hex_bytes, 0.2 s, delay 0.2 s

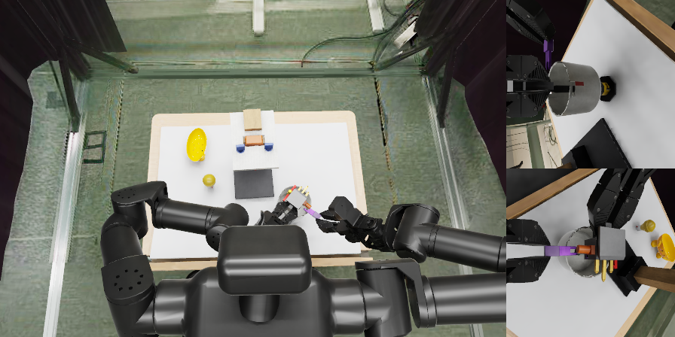R 223 1170 250, -42 86 30, 60 1 80, 16. L 120 1146 278, 46 69 55, -78 1 63, 12. Camera 1334, 1 94 34, 100 -1 0

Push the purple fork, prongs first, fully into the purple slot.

800800800800800800FFF8018097E37FF80480AFFF
